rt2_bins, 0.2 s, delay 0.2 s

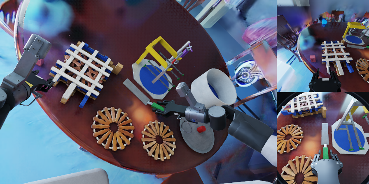R 388 -329 30, 49 41 -77, 64 -77 0, 41. L 487 137 92, 65 -46 -61, -57 -82 1, 41. Camera 136 197 697, 38 -51 -77, -22 -86 46

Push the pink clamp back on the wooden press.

0 128 128 128 128 128 128 103 146 133 126 125 123 128 88
